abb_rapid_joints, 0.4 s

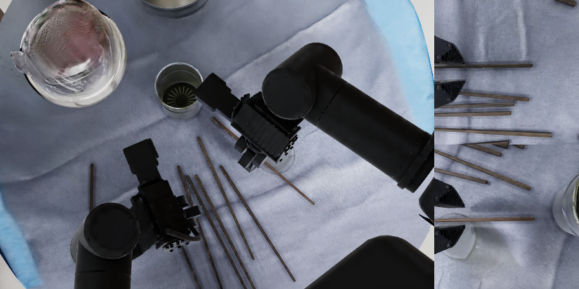R joints -19 -13 25 -77 -61 83 -42, 340 -143 37, 0 0 -100, 30 -95 0, 26. L joints -17 12 -37 -76 87 65 65, 303 52 40, 0 -4 -100, -14 -99 4, 23. Camera 169 51 1253, 18 -11 -98, -52 -85 0
T_ROB_R: MoveAbsJ [-19.4,-12.8,25.2,-76.6,-60.5,83.5,-41.6], vmax, fine, tool0;
T_ROB_R: g_MoveTo 26.0;
T_ROB_L: MoveAbsJ [-17.5,11.5,-37.4,-76.2,86.6,64.9,65.3], vmax, fine, tool0;
T_ROB_L: g_MoveTo 22.6;

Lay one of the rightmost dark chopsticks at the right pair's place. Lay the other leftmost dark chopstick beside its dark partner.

T_ROB_R: g_MoveTo 25.4;
T_ROB_L: MoveAbsJ [-18.5,11.5,-39.7,-75.3,87.6,63.4,67.7], vmax, fine, tool0;
T_ROB_L: g_MoveTo 23.6;
